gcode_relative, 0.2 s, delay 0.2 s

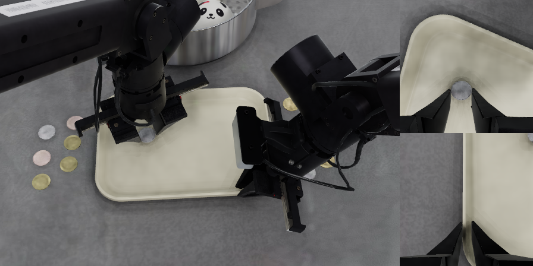R 267 -51 21, 1 52 -85, 100 -3 0, 10. L 360 72 21, 10 1 -100, 34 -94 2, 23. Camera -33 31 620, 54 -4 -84, -8 -100 0

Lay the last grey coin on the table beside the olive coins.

T1 G91 G1 X0.0 Y0.0 Z0.0 A0.0 B0.0 C0.0 S2.6
T2 G91 G1 X0.1 Y0.5 Z0.4 A0.1 B0.1 C0.0 S16.1
